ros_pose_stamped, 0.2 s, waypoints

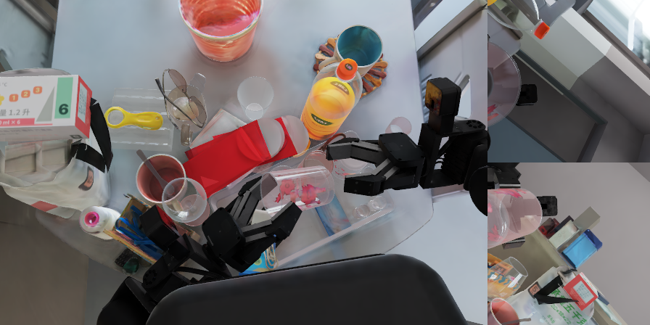R 282 -143 261, 1 100 6, 74 3 -67, 78. L 248 -47 291, 53 -82 20, -71 -30 64, 67. Camera 159 20 898, 23 -3 -97, -14 -99 0
right_pose: {position: {x: 0.2820, y: -0.1431, z: 0.2612}, orientation: {x: -0.628, y: -0.275, z: -0.300, w: 0.663}}
right_gripper: {position: 0.0782}
left_pose: {position: {x: 0.2477, y: -0.0467, z: 0.2906}, orientation: {x: 0.625, y: -0.092, z: 0.509, w: 0.584}}
left_gripper: {position: 0.0669}

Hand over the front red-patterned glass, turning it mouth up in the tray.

right_pose: {position: {x: 0.2896, y: -0.1538, z: 0.2489}, orientation: {x: -0.649, y: -0.349, z: -0.290, w: 0.610}}
right_gripper: {position: 0.0791}
left_pose: {position: {x: 0.2449, y: -0.0533, z: 0.2898}, orientation: {x: 0.656, y: -0.171, z: 0.489, w: 0.549}}
left_gripper: {position: 0.0544}
